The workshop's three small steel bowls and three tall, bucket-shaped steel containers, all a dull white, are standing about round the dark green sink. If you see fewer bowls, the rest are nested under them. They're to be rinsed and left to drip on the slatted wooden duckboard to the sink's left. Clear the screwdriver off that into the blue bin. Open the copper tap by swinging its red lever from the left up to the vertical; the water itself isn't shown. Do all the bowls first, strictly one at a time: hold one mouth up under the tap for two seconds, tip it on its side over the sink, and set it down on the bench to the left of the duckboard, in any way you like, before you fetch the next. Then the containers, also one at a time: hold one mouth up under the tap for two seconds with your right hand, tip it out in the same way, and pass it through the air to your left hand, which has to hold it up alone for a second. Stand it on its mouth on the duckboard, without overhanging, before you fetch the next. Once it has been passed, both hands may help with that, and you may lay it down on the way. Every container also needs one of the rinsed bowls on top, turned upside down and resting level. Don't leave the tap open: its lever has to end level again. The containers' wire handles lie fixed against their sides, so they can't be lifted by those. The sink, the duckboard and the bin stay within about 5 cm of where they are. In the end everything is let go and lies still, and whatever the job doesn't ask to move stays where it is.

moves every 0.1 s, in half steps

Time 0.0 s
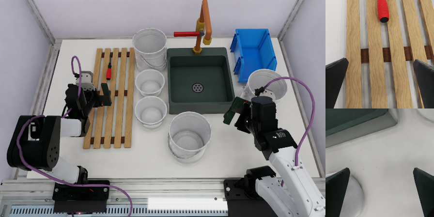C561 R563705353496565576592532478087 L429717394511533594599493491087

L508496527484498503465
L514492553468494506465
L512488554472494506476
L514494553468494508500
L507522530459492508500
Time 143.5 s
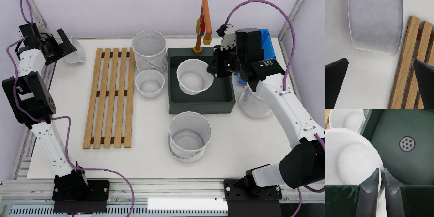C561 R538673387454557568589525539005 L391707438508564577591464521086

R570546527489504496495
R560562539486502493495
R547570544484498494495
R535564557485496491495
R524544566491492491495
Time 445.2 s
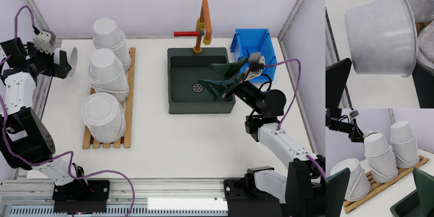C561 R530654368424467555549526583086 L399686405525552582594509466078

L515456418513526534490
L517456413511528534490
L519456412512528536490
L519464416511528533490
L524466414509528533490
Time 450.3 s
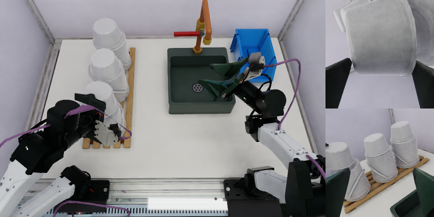C561 R530654368424467555549526583086 L440672350535554577476584451078

L487518501500486496490
L487516501500488496490
L489510501500490496490
L492504502500492496490
L492504502499492494490
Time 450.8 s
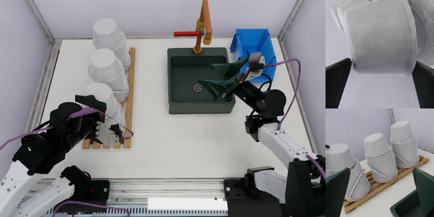C561 R530654368424467555549526583086 L439674350533554578477584451078

L493504499497492495490
L495504498497494495490
L495504498498494496490
L495504498
L496504500
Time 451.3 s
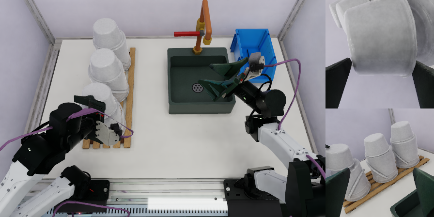C561 R530654368424467555549526583086 L439675350532553578481585450078

hold
hold
hold
hold
L499500498500502500514
L498500496500502500510
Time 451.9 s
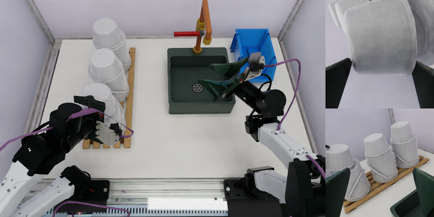C561 R530654368424467555549526583086 L439675350532553579481585450082

L498506490500502500510
L495512485
L495522480
L494528478
L496526482495502504500
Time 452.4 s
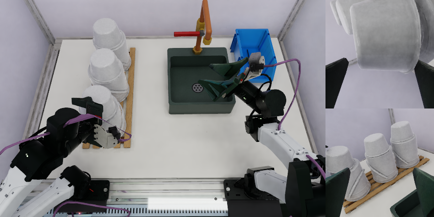C561 R530654368424467555549526583086 L438675348532551580482586452087

L493522479494500505500
L490518478494498505500
L489520476494500505500
L486520475494498505500
L485520476492498506500
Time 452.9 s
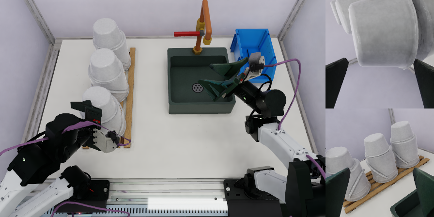C561 R530654368424467555549526583086 L437676345533550580483587454087

L486520474492498506500
L487520477490498507500
L487518482492498506500
L488516488492498506500
L489514490494498505500
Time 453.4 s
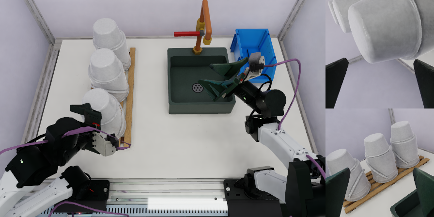C561 R530654368424467555549526583086 L437677343533550580482586453087

L491512491494500505500
L491512491494500505500
L494512492494500505500
L497508495
L498502496
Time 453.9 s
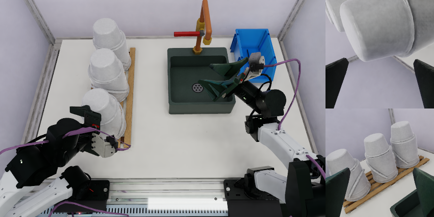C561 R530654368424467555549526583086 L436679342531554578481584450087

hold
L500496500
L503494501
L503494501
L503494501
L503494501
L503494501
L503494501
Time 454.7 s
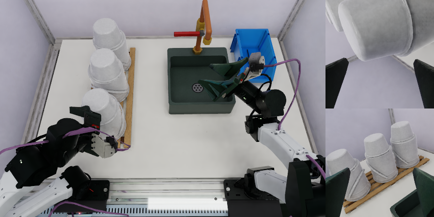C561 R530654368424467555549526583086 L435679342531554578480584450087

L501496502
hold
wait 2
L500482496
L498462490
L494440487
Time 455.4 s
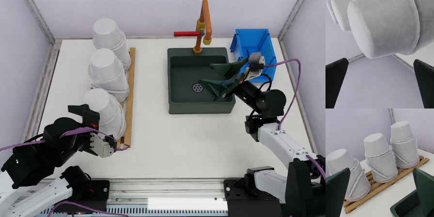C561 R530654368424467555549526583086 L436674341533552579481585451087

L491434486
L485426491496494506500
L485420491494494507500
L482448495495494509500
L485484496495494509500
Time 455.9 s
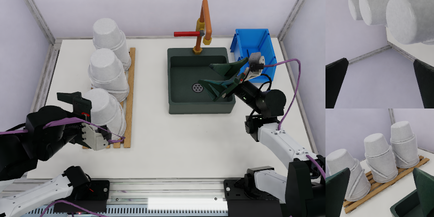C561 R530654368424467555549526583086 L437656341535550579483587453087

L484516494493496510500
L484520494493496510500
L488516497496496506500
L492514497496498506500
L493512499
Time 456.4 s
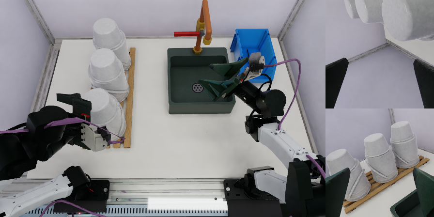C561 R530654368424467555549526583086 L435657340533553578481585451087

L495510498
L496508500
L497506499
L498506501
L500504500
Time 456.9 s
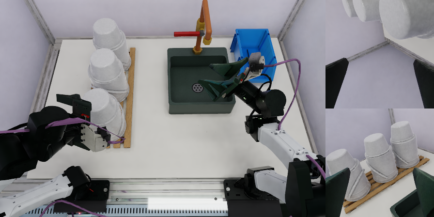C561 R530654368424467555549526583086 L435658340531554578480584450087

hold
hold
hold
hold
hold
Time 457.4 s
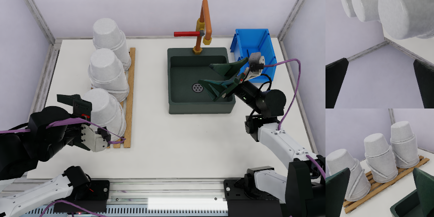C561 R530654368424467555549526583086 L435659340531554578480584450087

hold
hold
hold
hold
hold
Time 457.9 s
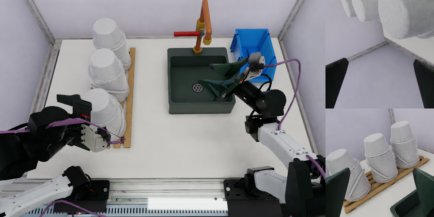C561 R530654368424467555549526583086 L435658340531554578480584450087

hold
hold
hold
hold
hold
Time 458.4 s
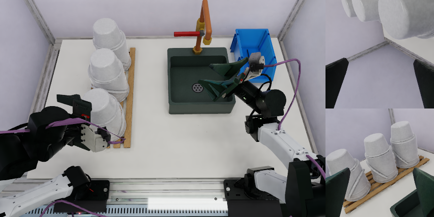C561 R530654368424467555549526583086 L435658340531554578480584450087

done
